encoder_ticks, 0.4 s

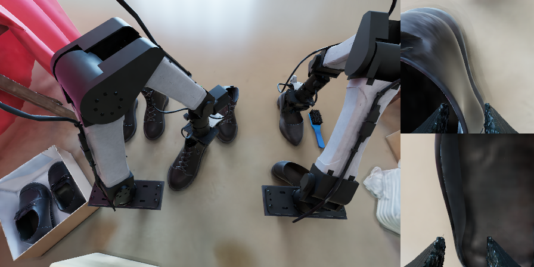R joints -15 139 86 -43 -12 -17, 384 -318 61, -4 22 -97, 1 -97 -22, 36. L joints -44 112 52 -30 2 -10, 203 39 106, -3 -3 -100, -58 -81 4, 32. Camera -73 9 705, 46 6 -89, 5 -100 -4
1873,3628,3023,1564,1909,1849,36,1543,3322,2641,1707,2070,1939,32

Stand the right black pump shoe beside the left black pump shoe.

1854,3415,2886,1473,1997,1518,51,1543,3326,2641,1708,2060,1938,0
